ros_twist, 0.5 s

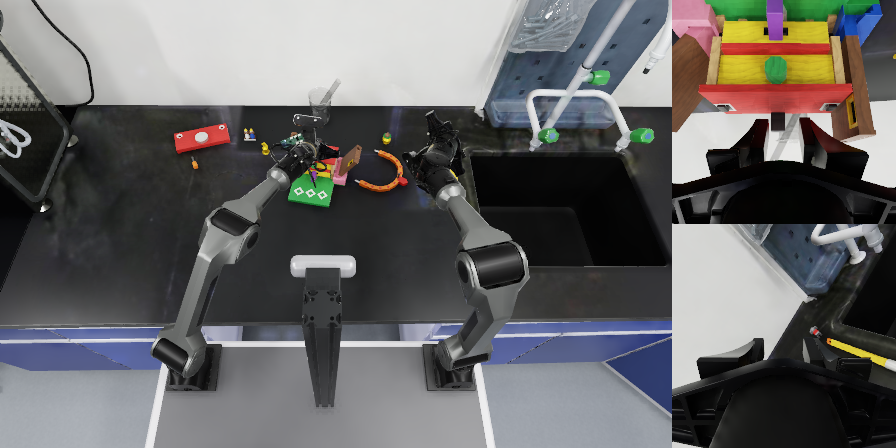R 491 -312 278, 83 -39 -40, -56 -52 -65, 40. L 590 27 119, 74 -13 -65, 18 98 1, 29. Camera -199 -12 1038, 50 -2 -87, -1 -100 2

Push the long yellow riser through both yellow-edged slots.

right_twist: {linear: {x: -0.002, y: -0.019, z: -0.068}, angular: {x: 0.39, y: 0.00, z: -0.13}}
right_gripper: {position: 0.041}
left_twist: {linear: {x: -0.042, y: 0.079, z: 0.094}, angular: {x: 0.00, y: 0.03, z: 0.11}}
left_gripper: {position: 0.029}
